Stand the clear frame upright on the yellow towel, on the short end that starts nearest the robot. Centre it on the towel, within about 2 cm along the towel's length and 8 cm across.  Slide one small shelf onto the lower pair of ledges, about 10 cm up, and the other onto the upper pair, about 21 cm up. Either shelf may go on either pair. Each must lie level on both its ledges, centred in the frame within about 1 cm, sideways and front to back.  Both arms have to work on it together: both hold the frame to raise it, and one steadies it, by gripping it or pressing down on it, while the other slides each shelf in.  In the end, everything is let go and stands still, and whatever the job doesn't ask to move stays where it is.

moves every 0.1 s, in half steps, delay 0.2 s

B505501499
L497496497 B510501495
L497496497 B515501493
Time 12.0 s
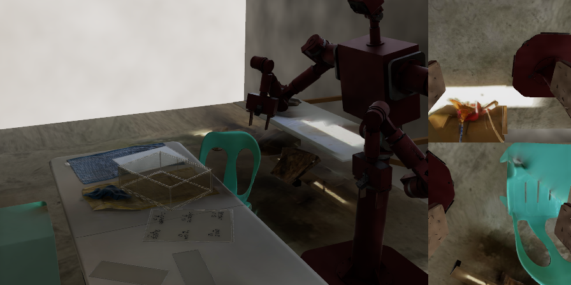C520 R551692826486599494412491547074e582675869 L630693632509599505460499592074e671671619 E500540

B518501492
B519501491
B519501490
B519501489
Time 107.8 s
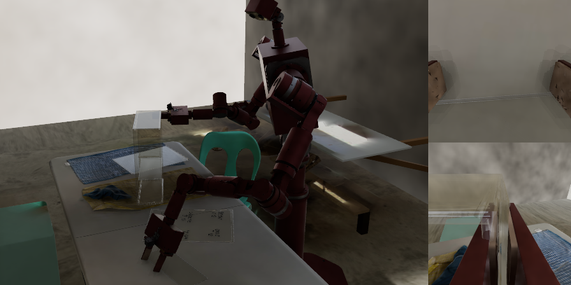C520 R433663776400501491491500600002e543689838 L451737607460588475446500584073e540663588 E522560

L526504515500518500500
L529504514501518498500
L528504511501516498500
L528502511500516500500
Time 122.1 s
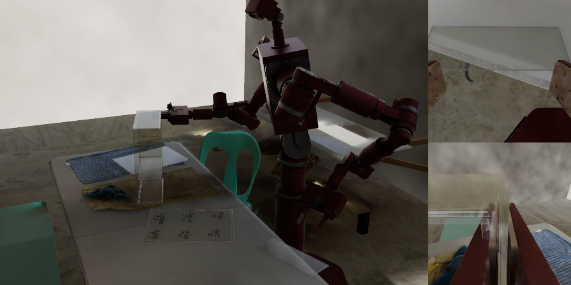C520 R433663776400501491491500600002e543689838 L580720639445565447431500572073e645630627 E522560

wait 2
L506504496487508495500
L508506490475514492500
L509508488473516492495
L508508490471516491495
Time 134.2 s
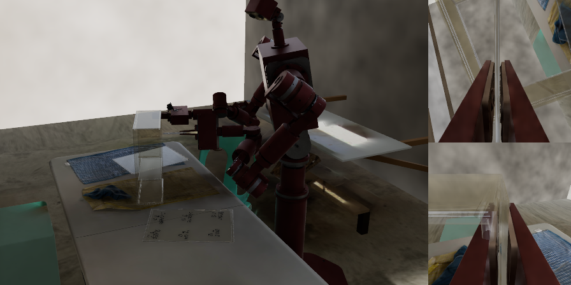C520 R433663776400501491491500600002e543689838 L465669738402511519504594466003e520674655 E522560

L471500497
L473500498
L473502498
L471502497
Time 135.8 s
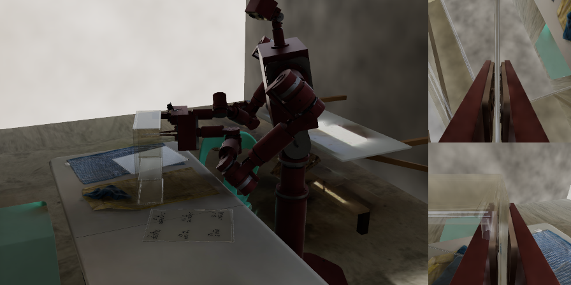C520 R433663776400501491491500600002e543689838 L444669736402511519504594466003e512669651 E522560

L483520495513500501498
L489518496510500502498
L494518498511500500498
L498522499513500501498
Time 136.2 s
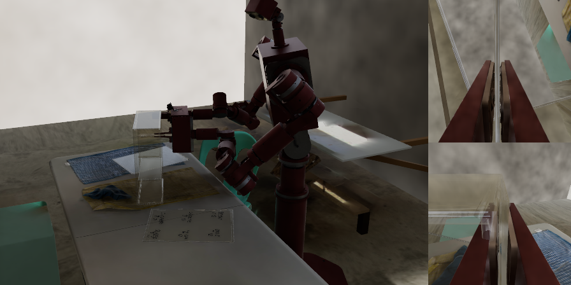C520 R433663776400501491491500600002e543689838 L440671735402508519503596472003e512669649 E522560

L499524497513500501498
L501520498513502501498
L500512500506500500498
L500512500506500500498
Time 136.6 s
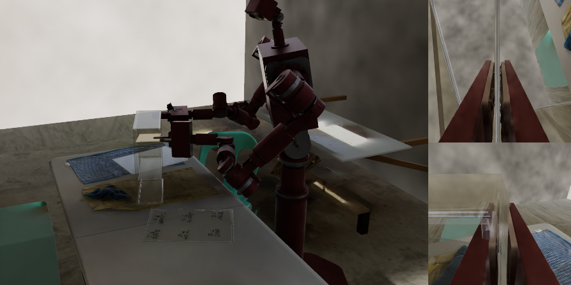C520 R433663776400501491491500600002e543689838 L440675735402506521502598482003e513670649 E522560

L500516500508500501498
L501516498506500500498
L501514498506500500498
L500512500506500500498
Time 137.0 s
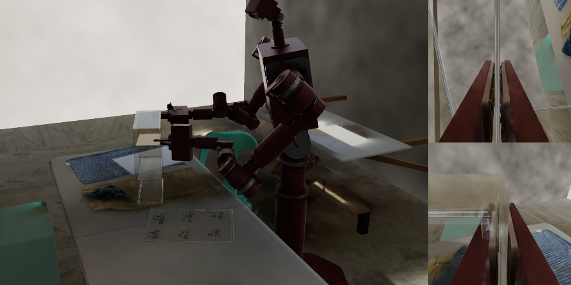C520 R433663776400501491491500600002e543689838 L440678735402504520502599487003e514671648 E522560

L500512500506500500498
L500510500506500500498
L500510500
L500506500
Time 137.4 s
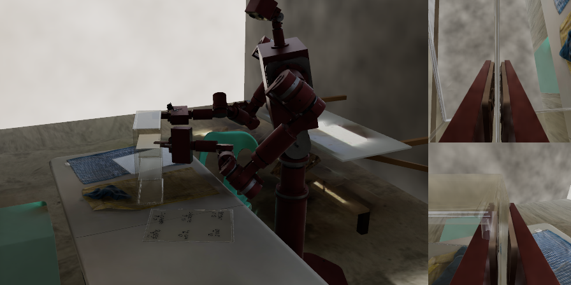C520 R433663776400501491491500600002e543689838 L439680734402503520501600492003e515672648 E522560

L500506500504500500498
L500506500
L500508500
L500508500502502501498
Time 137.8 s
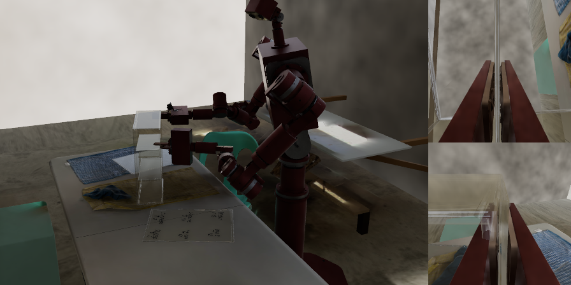C520 R433663776400501491491500600002e543689838 L439681734402502520501600494003e516672648 E522560

L500506500504500501498
L500506500
L499508497503500499498
L500506500
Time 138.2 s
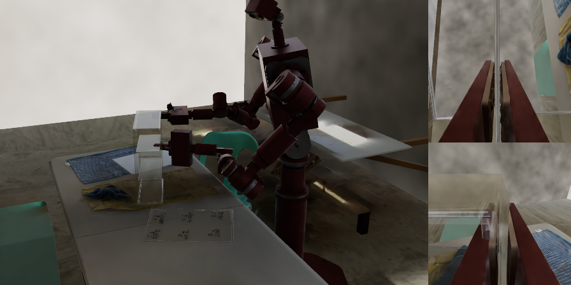C520 R433663776400501491491500600002e543689838 L439682734402502521501600495003e516673648 E522560

L500506500503500499498
L500506500504500500498
L500506500
L500506500
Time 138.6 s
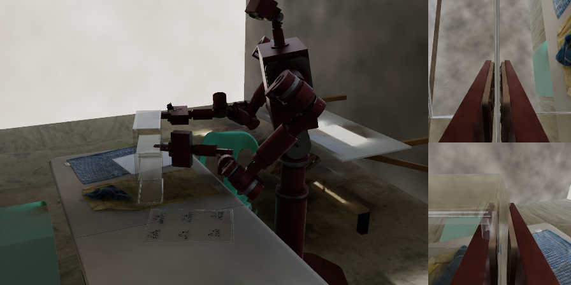C520 R433663776400501491491500600002e543689838 L439683734402501520501600498003e517673648 E522560

L500506500502500501498
L501506498
hold
hold
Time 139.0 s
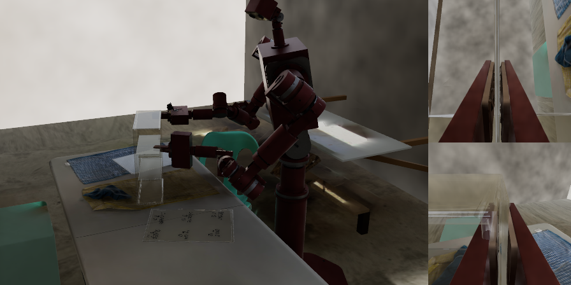C520 R433663776400501491491500600002e543689838 L439684734402501520500600499003e517673649 E522560

hold
hold
R500502500500500500528 L500500500502500501522
R500502500500500500528 L500500500500500500522
R500502500500500500510 L500502500500500500507
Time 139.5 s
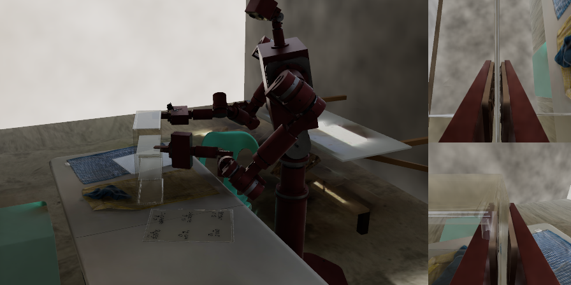C520 R433663776400501491491500600019e543689838 L439684734402500521500600500016e517673649 E522560

hold
hold
hold
R511502500 L512502498
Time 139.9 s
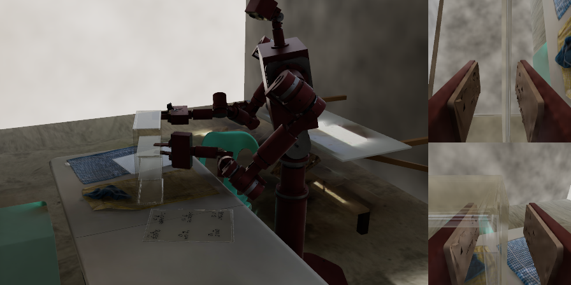C520 R433663776400500491491500600030e544689838 L439684734402500521500600500024e517673648 E522560

R521500502 L521502496
R527502502 L526502495
R527502502 L528502494
R527504502 L528502494
R527504502 L526502495
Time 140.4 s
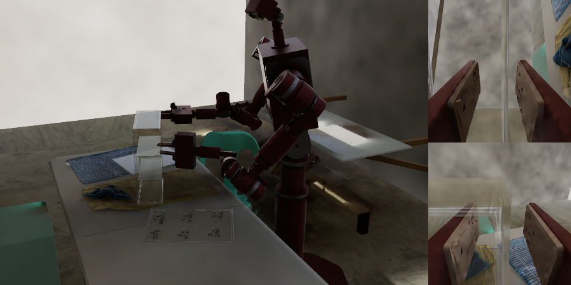C520 R438662776400500490490501599030e547690839 L445684734402500521500600500024e519675647 E522560

R525500503500500500523 L524498494500500500527
R523498503500500500523 L521496496500500500527
R521498502500500500506 L521498496501500498506
R517498500 L519498497
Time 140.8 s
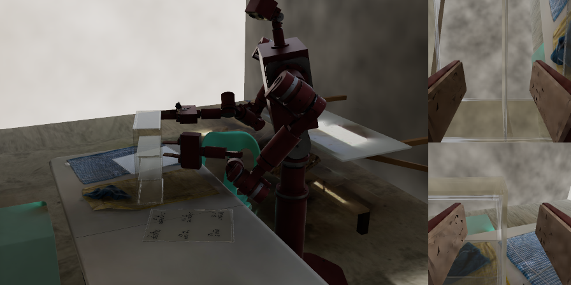C520 R443662776401499490490501599052e551691839 L450683733402500521500600500051e521676646 E522560

R513488501501500498521e513504488 L512488498500500500523
R510478502501502498521e509502484 L507478499500500500523
R508476501500500500505 L507476499500500500506
R504476500 L505476498
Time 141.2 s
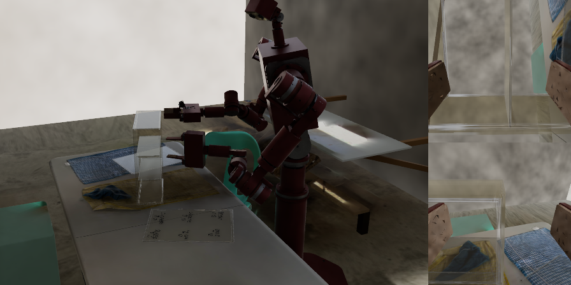C520 R446659777400500491491500600073e552691839 L453681732402501521501600500073e522677645 E522560

R500474500 L503474499
R500474500 L500474500
R500486500e504500484 L500486500
Re509502488
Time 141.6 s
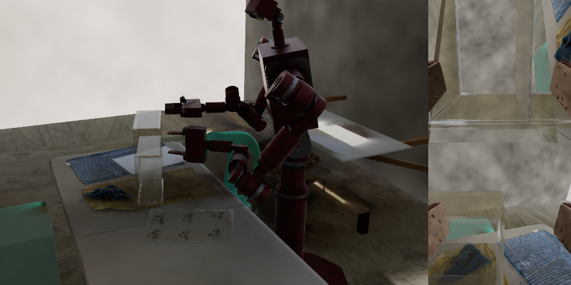C520 R447654777400500490490500600073e552691837 L454676732402501521501600500073e522676645 E522560

hold
hold
hold
hold
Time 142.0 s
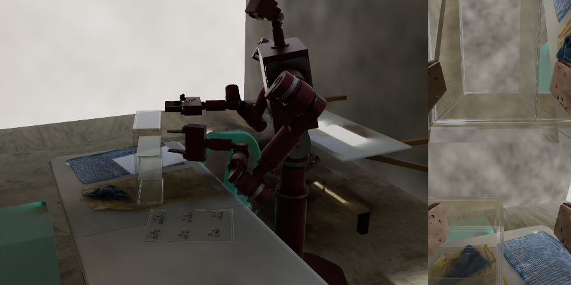C520 R447653777400500490490500600073e552691836 L454675732402501521500600500073e521676645 E522560

hold
hold
hold
hold
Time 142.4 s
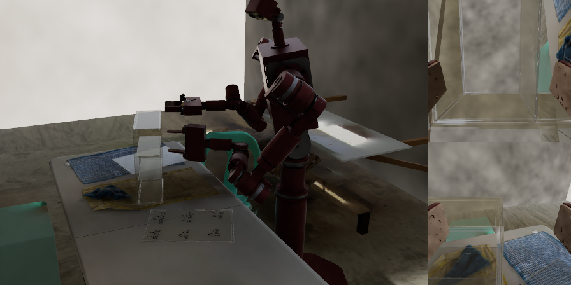C520 R447653777400500490490500600073e552691836 L454675732402501521500600500073e521676645 E522560

hold
hold
hold
hold
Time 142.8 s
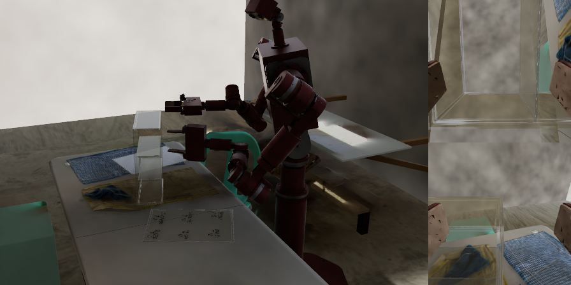C520 R447653777400500490490500600073e552691836 L454675732402501521500600500073e521676645 E522560

hold
hold
hold
hold
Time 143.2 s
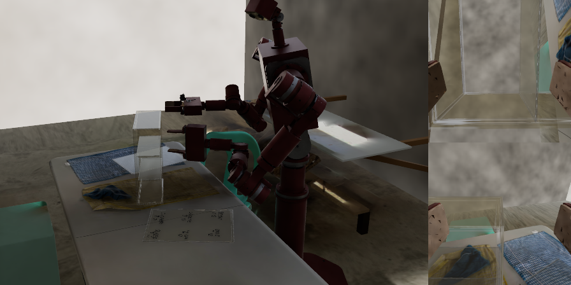C520 R447653777400500490490500600073e552691836 L454675732402501521500600500073e521676645 E522560

done
